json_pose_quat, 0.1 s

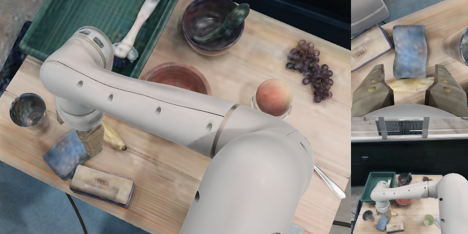R 404 188 75, -23 10 -97, 38 92 0, 85. Camera 208 -121 1101, 29 13 -95, 41 -91 0
{"arm": {"position": [0.404, 0.188, 0.075], "rotation": [0.123, -0.193, -0.973, -0.025], "gripper": 0.085}}

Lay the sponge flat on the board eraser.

{"arm": {"position": [0.399, 0.188, 0.045], "rotation": [0.125, -0.193, -0.973, -0.025]}}
